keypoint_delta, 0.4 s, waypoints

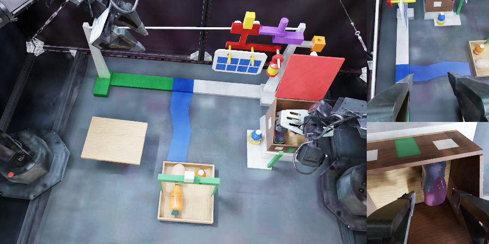R 309 756 355, -22 95 23, -96 -25 9, 43. L -84 520 469, 76 65 -7, -8 -1 -100, 41. Camera 838, 2 90 44, 100 -2 0

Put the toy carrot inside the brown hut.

R493430484498501502490496496 L500500500500500495500500504
